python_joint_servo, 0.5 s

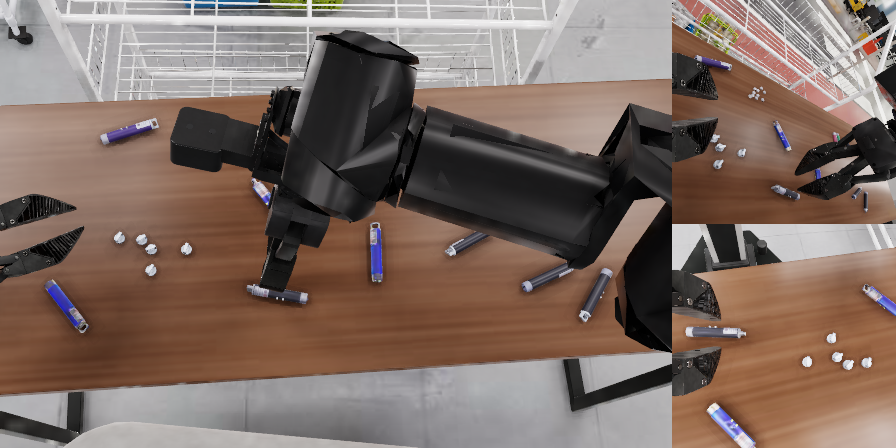R joints -65 -17 80 -91 -34 80 50, 382 9 97, -23 23 -95, 95 -18 -27, 27. L joints -35 81 -76 -104 29 -17 -16, 428 219 147, 48 -72 -50, -87 -30 -39, 18. Camera 145 -10 901, 34 -6 -94, -6 -100 5
right.servo_j([-1.126, -0.301, 1.388, -1.590, -0.587, 1.396, 0.865])
right.gripper.move(0.027)
left.servo_j([-0.618, 1.414, -1.324, -1.816, 0.504, -0.293, -0.284])
left.gripper.move(0.018)

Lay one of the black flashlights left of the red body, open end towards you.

right.servo_j([-1.218, -0.242, 1.483, -1.479, -0.689, 1.422, 0.867])
right.gripper.move(0.028)
left.gripper.move(0.019)
